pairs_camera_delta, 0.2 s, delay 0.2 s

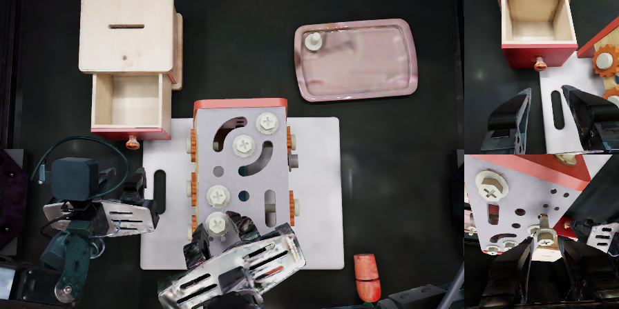R -18 89 483, -18 -31 93, -91 40 -5, 31. L -168 30 605, 12 -62 78, 99 1 -14, 39. Camera 698, -1 -12 -99

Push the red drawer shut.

R: position x=+0 y=-2 z=-5 rotation rx=+0.4 ry=-0.8 rz=+0.0 grip=-31 | L: position x=+0 y=-10 z=+22 rotation rx=-1.0 ry=+0.0 rz=-1.7 grip=+1
